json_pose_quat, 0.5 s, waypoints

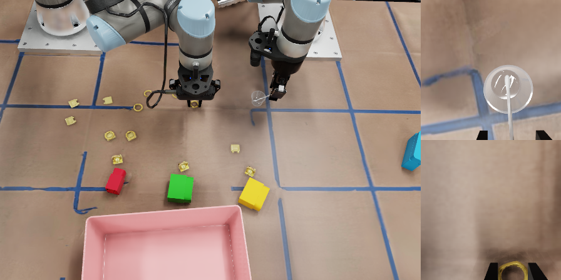R 302 30 18, -1 0 -100, 0 -100 0, 24. L 293 247 59, -1 -3 -100, -98 18 0, 36. Camera 866 16 804, -49 6 -87, 2 100 6
{"right": {"position": [0.302, 0.030, 0.018], "rotation": [0.002, -1.000, -0.002, 0.003], "gripper": 0.024}, "left": {"position": [0.293, 0.247, 0.059], "rotation": [0.010, 0.639, -0.769, 0.008], "gripper": 0.036}}

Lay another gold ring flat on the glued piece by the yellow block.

{"right": {"position": [0.303, 0.031, 0.037], "rotation": [0.003, -1.000, -0.002, 0.003], "gripper": 0.015}, "left": {"position": [0.294, 0.257, 0.085], "rotation": [0.010, 0.638, -0.770, 0.008]}}
